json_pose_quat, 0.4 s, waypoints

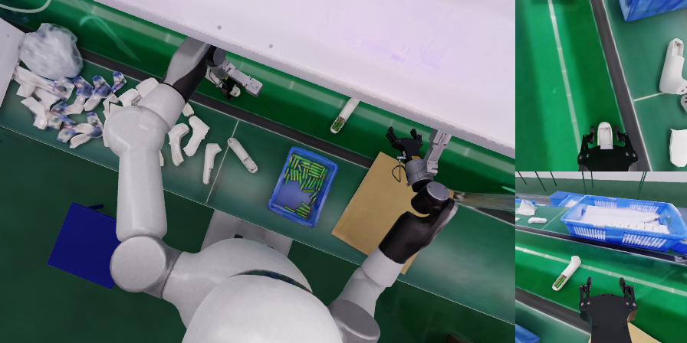R 569 -320 140, 78 25 -57, 28 -96 -3, 69. L 532 271 26, -6 -25 -97, -98 21 0, 51. Camera 252 72 1005, 3 1 -100, 36 -93 0
{"right": {"position": [0.569, -0.320, 0.140], "rotation": [0.079, -0.879, -0.118, -0.456], "gripper": 0.069}, "left": {"position": [0.532, 0.271, 0.026], "rotation": [0.101, 0.623, -0.771, 0.079], "gripper": 0.051}}

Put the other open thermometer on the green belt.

{"left": {"position": [0.500, 0.270, 0.079], "rotation": [0.106, 0.577, -0.807, 0.075]}}
